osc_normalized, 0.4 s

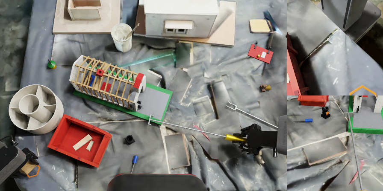R 240 -277 56, 15 62 -77, 97 -24 0, 18. L 158 348 57, -19 -19 -96, -73 68 1, 40. Camera 108 2 853, 32 1 -95, 0 -100 -1

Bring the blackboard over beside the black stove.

[-0.293, -0.104, -0.028, 0.025, 0.001, 0.181, 1.00, 0.055, -0.277, 0.180, 0.005, 0.012, 0.084, 1.00]
